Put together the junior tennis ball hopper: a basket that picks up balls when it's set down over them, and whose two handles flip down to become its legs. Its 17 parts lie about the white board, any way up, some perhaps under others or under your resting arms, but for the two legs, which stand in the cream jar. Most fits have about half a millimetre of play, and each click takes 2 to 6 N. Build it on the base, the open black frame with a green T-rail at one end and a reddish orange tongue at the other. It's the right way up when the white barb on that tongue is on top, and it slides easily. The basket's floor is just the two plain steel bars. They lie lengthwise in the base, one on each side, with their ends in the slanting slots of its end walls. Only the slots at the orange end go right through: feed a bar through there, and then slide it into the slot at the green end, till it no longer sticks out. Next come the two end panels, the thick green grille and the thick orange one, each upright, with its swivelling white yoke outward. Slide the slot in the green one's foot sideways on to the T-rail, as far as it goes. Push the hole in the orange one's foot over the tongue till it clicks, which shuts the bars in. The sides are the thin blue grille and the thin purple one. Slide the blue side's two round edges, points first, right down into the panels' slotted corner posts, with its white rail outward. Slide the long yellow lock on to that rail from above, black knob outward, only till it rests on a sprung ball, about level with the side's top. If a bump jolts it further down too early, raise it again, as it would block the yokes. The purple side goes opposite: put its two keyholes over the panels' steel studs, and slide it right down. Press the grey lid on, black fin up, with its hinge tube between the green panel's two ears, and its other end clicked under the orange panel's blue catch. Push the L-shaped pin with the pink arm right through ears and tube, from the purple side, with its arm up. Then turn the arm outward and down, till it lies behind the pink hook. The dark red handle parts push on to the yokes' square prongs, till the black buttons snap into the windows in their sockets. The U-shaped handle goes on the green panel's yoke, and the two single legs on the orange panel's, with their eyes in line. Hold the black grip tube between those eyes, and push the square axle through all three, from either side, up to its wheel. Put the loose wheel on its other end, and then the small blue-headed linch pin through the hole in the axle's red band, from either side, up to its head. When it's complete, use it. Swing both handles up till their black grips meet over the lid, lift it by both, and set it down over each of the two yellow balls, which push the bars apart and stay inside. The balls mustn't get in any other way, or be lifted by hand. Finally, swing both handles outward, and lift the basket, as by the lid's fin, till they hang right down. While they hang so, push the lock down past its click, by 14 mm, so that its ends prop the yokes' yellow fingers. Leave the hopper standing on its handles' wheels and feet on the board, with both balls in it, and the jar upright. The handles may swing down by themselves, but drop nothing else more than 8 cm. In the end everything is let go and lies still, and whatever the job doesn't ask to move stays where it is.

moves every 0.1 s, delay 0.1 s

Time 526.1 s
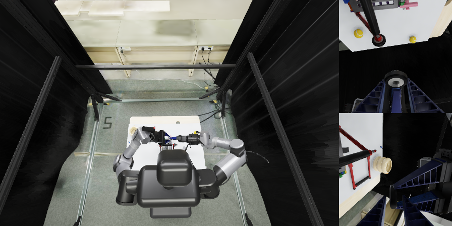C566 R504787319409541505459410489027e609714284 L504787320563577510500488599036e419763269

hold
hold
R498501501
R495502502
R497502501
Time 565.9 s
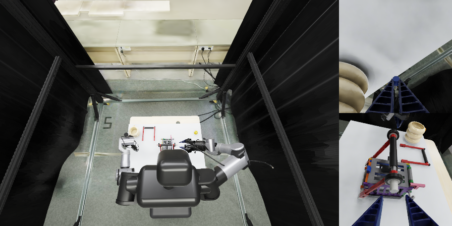C566 R525811312415552512498475597037e612716279 L398851328483597517429500429009e421771250

R472482501493501486500 L505497498498516499492
R475485499496499491500 L503498498499511499492
R476491500496500491500 L503498499499510499492
R471496501493502488500 L504498499499514498492
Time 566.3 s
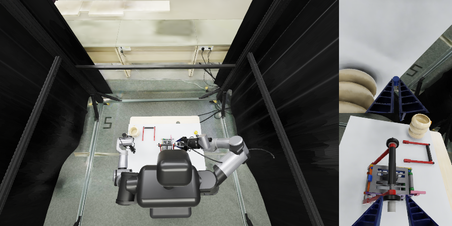C566 R516805312425565509497482598037e606704288 L399849327488598518417500445009e417770248

R470493500495499491500 L503498499499512498492
R470499499492500487500e459485531 L504498498500512499492
R464501500490501484500e446484535 L507497498500515499492
R472499502495500489500 L504498499500510499492
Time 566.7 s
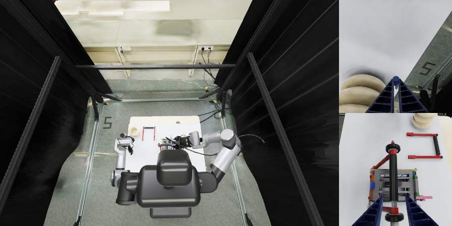C566 R507805312435576506498491600037e595700297 L401849327493598519408501460009e414769247

R478506504497500492500 L505497500500512499492
R479517502495502490500 L508496498500517498492
R482515503498500493500e478519510 L508495498500518498492
R489512504e498526503 L508495498500518499492
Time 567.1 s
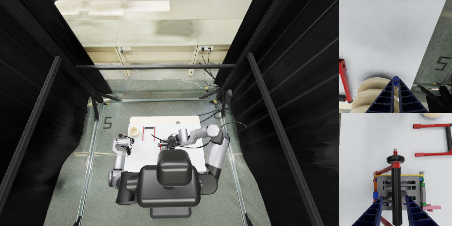C566 R495809312449586500498499600037e575699306 L404847327500598519401503484009e410767246

R494507501 L509495498501518499492
R497502500 L510495498502518498492
Re509512497 L511494498502519498492
Re512516496 L511494498502519499492e496498497
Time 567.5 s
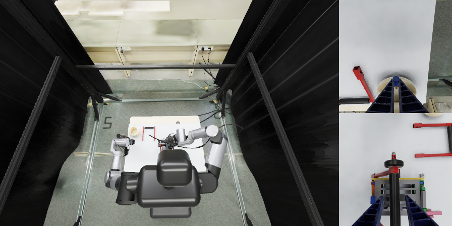C566 R493812312450587500498499600037e575705306 L408845326508598520401505512009e407764245

L511494498503518499492e497499497
L512494497502517498492
L511493497503518498492
Re508512496 L512493498504518498492
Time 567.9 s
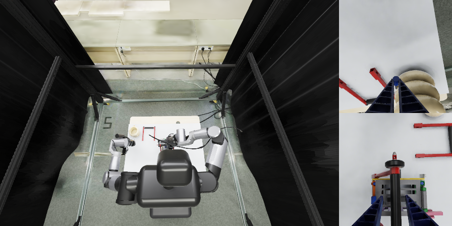C566 R493812312450587499498499600037e578709306 L413842326515597521408506540009e405763244

Re509513496 L512493498504518499492
L513493497504518499492
L513493497504518498492
L513493497504518498492
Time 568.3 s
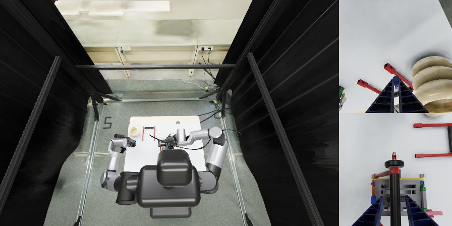C566 R493812312450587500498499600037e580712305 L418839325523595521423504564009e402761244

L513492498505517499492
Re504507498 L514492499506517499492
Re504507498 L514492498506518498492
L514492497506518498492
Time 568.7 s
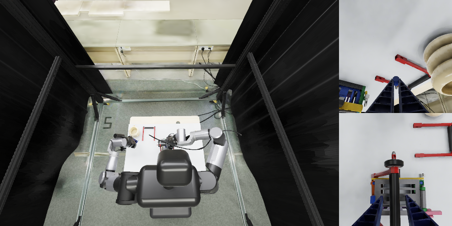C566 R493812312450587500498499600037e580713304 L424836324530593522443499582009e400759243

L514492497507517499492
L515492498507517499492
L515492497507517498492
L514491498508517498492
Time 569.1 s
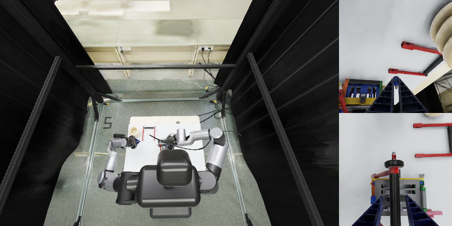C566 R493812312450587500498499600037e581713304 L430833324537590522467491594009e399758243

L514491498508516499492
L515492497507516499492
L516492497508517498492
L515491498509517498492
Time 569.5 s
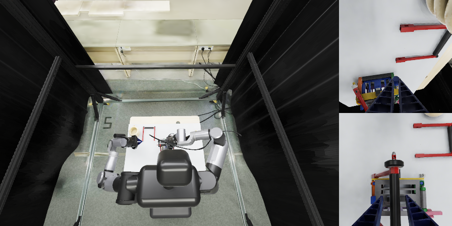C566 R493812312450587500498499600037e581713304 L436829323544587522491479597009e398758243

L515491498509516498492
L515491499509515499492
L515491499510515499492
L516490499510516498492
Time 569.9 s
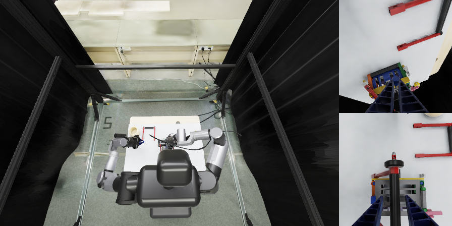C566 R493812312450587500498499600037e581713304 L441826322550584522512468594009e398758243

L515491498510516498492
L514491498511515498492
L515491498511515498492
L515491497511515498492
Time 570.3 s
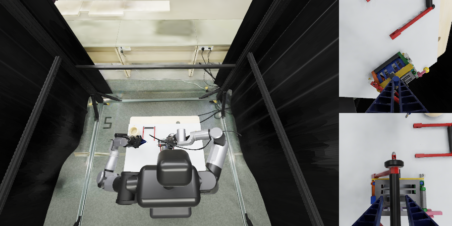C566 R493812312450587500498499600037e581713304 L448822322557579523535451580009e398758244

L516491497511515498492
Re502504499 L516491498511515498492
Re502504499 L516491498512514498492
L515491498512514498492
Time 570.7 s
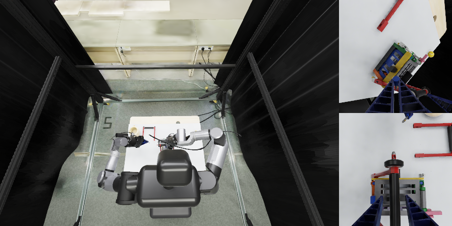C566 R493812312450587500498499600037e581714304 L453819321563574522550439561009e399758244

L514492497512513498492
L514492498512513498492
L515492498513513497492
L514492498513513498492
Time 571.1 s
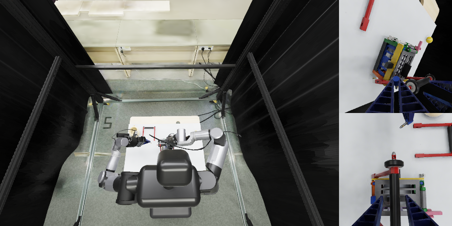C566 R493812312450587500498499600037e581714304 L459816320569569522560428536009e400759244

L513492498513513498492
L513492498513513498492
L508495499507507498492
L507496499506505498492
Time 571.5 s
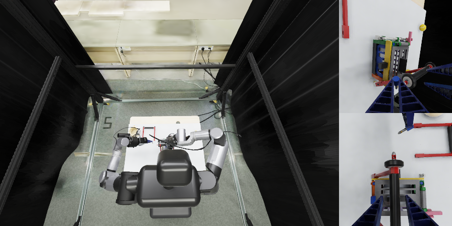C566 R493812312450587500498499600037e581714304 L463813320574564522563423511009e401760244

L507496499509507498492
L507495499508507498492
L505497499504504499492
L504497500505504499492
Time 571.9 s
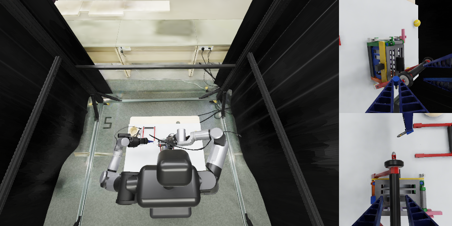C566 R493812312450587500498499600037e581714304 L466812319577560521562422497009e402761243

L506497499507505499492
L506496499506505499492
L506496499506505499492
L505497500504504498492
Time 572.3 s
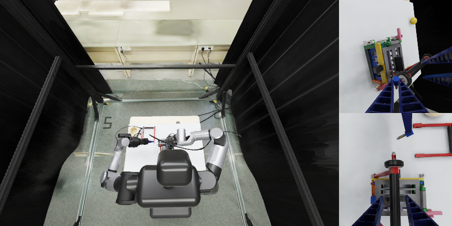C566 R493812312450587500498499600037e581714304 L467811319578558521562423486009e402761243

L503498500
hold
hold
hold
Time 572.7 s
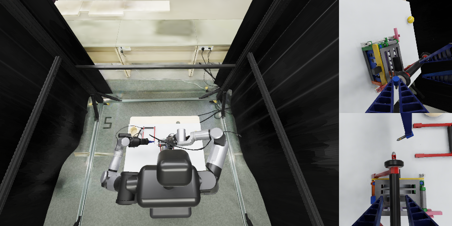C566 R493812312450587500498499600037e581714304 L468810319580557520560422482009e403762244

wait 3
L504497500507504499492
L507495499514509499492
L508495498515510498492
L508495498515510498492
L507497498515510498492
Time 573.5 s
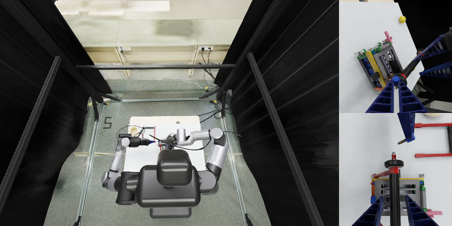C566 R493812312450587500498499600037e581714304 L471808319583552520555427460009e404763243

L507497498515509498492
L503498499508505499492
L503498499508505499492
L504498499514507498492
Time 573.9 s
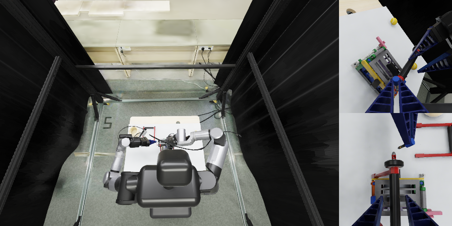C566 R493812312450587500498499600037e581714304 L474807319586547520548436441009e406764243

L503498500509505498492
L502500499508505499492
L504498500514507499492
L503498499509504499492
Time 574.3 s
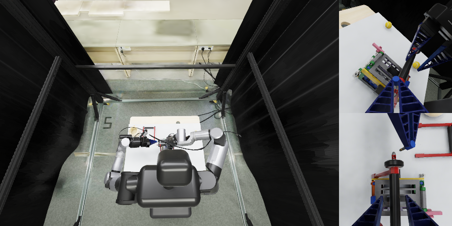C566 R493812312450587500498499600037e581714304 L475806318589542519541447426009e407765243

L501499499505503499492
L502499499507504499492
L501499500504502499492
hold
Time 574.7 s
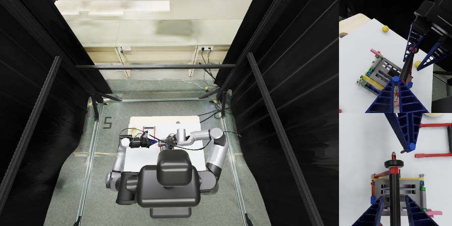C566 R493812312450587500498499600037e581714304 L476805318590539518536455419009e408766243

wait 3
R499502500
R498504500
R497506500
R497508499
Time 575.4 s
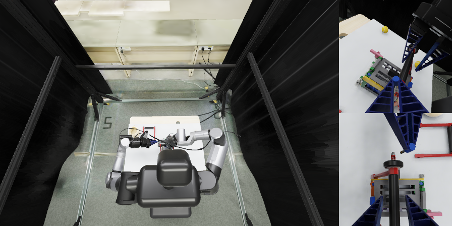C566 R492812312450587500498499600037e581715304 L476805318590539518536455419009e409766243

R498507499
R498506499
R498506500
R498506499
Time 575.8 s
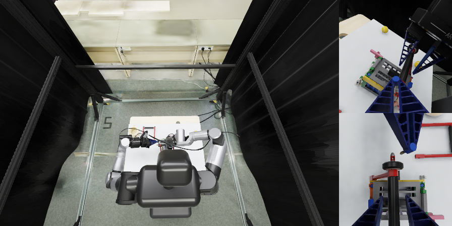C566 R491815313450587500498499600037e579717304 L476805318590539518536455419009e409766243

R497506499
R497506499
R498505499
R497506499
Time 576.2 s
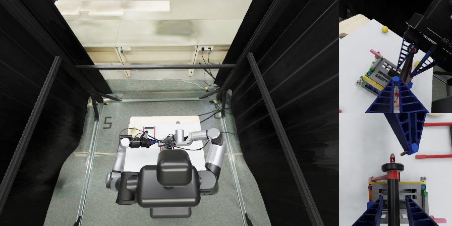C566 R490817313450587500498499600037e578718304 L476805318590539518536455419010e409766243

R496507499
R497506499
R498506499
R497506499
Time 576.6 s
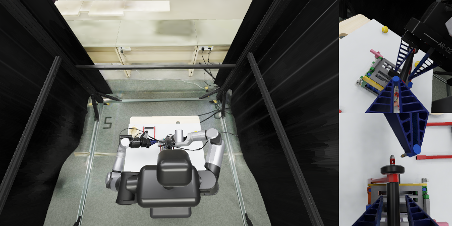C566 R489819313450587500498499600037e577720305 L476805318590539518536455419010e409766243

R497506499
R498505499
R499503499
R499502499
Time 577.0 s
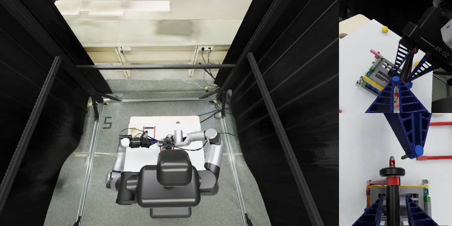C566 R488821313450587500498499600037e575721305 L476805318590539518536455419010e409766243

R500501499
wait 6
R500500499
R500500498
hold
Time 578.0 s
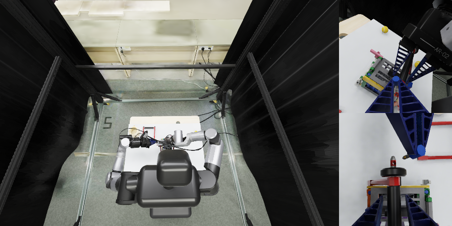C566 R488821312450587500498499600037e575722305 L476805318590539518536455419010e409766243

hold
hold
hold
R500501501
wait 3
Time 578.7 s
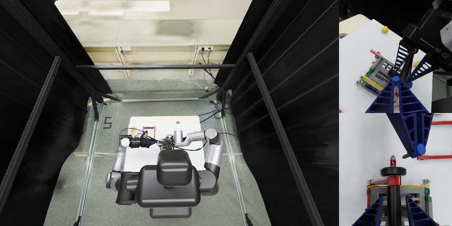C566 R488821312450587500498499600037e575722305 L476805318590539518536455419010e409766243

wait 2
R500500500500501500464
R500500500500501500464
R500499500500500500478
R500499500500500500483
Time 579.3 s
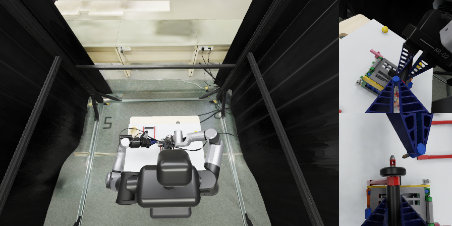C566 R488821312450587500499499600018e575722305 L476805318590539518536455419010e409766242

R500499500500500500483
R500499500500500500483
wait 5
L501502499
L501504498
L501506497
L501507497
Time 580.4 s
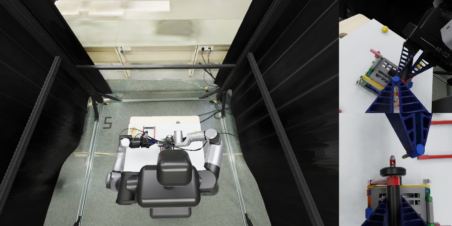C566 R488821312450587500499499600018e575722305 L476806318590539518536455418010e409766242

L501507497
L501506497
L501504498
L501504498e507504498
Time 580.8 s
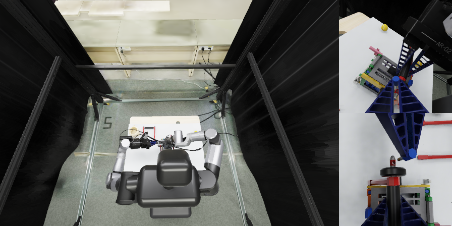C566 R488821312450587500499499600018e575722305 L476808317590539518536455418010e409767241

L501505498e508505498
L501503499
hold
hold
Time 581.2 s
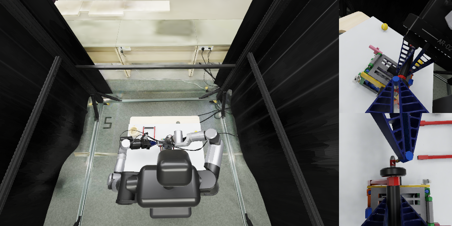C566 R488821312450587500499499600018e575722305 L476809316590539518536455419010e411768241

hold
hold
hold
hold
L500500499
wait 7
L500499500
hold
hold
hold
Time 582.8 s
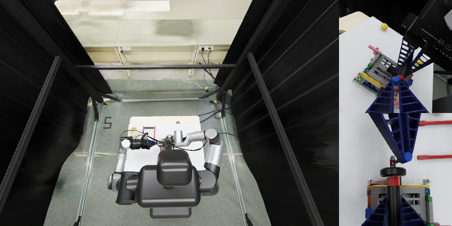C566 R488821312450587500499499600018e575722305 L476809316590539518536455418009e411768240

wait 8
L500501500
hold
hold
hold
hold
hold
L500501500
L500501499
L500502499
L501502499
L501502498
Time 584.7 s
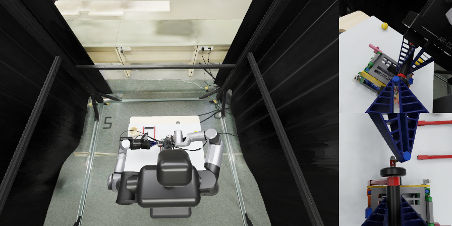C566 R488821312450587500499499600018e575722305 L476810316590539518536455418009e411768240

L501502498
L501502499
L501502499
L500503499
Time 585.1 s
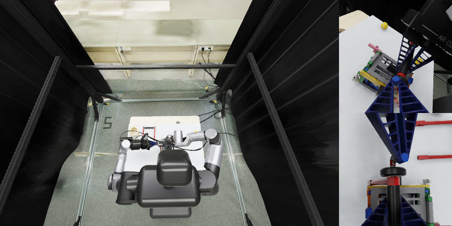C566 R488821312450587500499499600018e575722305 L476810315590539518536455418009e412768240

L500503498
L501502499e506503499
Le506503499
hold
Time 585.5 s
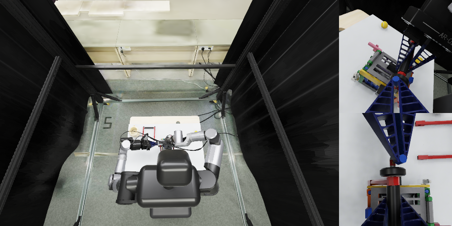C566 R488821312450587500499499600018e575722305 L476811315590539518536455418009e413769240

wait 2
L500500499
L500502499
L500503498
L500503498
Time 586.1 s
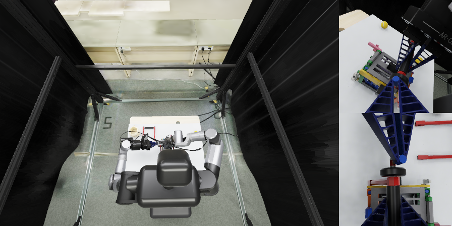C566 R488821312450587500499499600018e575722305 L476812315590539518536455418009e413769239

L500503498
L500503498
L500504497
L500504497
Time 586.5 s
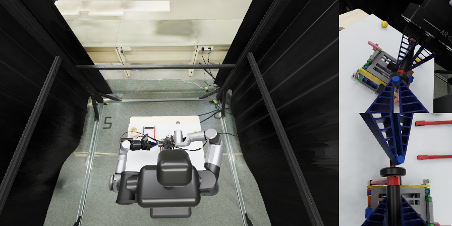C566 R488821312450587500499499600018e575722305 L476813314590539518536455418009e413769239

L500504498
L500503498
L500502499
hold
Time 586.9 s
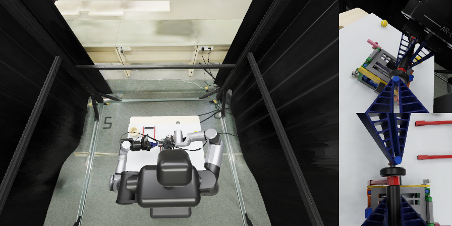C566 R488821312450587500499499600018e575722305 L476814313590539518536455418009e414769239

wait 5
R500500500500500500523 L500501499500500500518
R500500500500500500523 L500501499500500500518
R500500500500500500518 L500500500500500500513
L501499501
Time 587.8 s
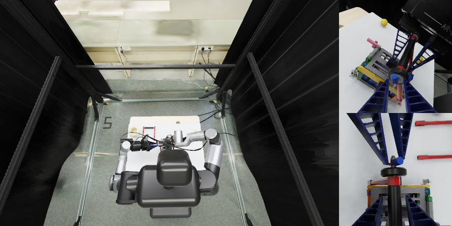C566 R488821312450587500499499600037e575722305 L476814313590539518536454419024e414769238

hold
hold
L500498501
L500498501
L500499501
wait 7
L496497500
L491495499
L484493497
